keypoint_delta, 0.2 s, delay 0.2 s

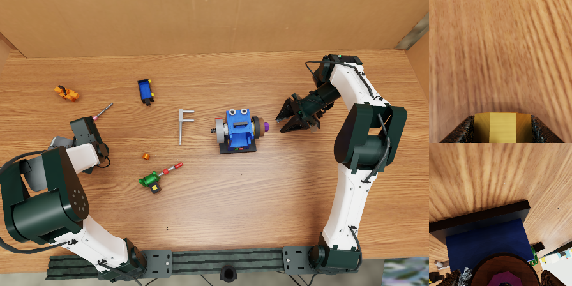R 219 700 339, -67 69 -28, 12 -27 -96, 40. L -449 771 248, -69 71 13, 17 -1 99, 29. Camera 785, 1 93 37, 100 -1 0

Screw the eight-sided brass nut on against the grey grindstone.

R505476470495492564494523533 L506467511506510476512508534
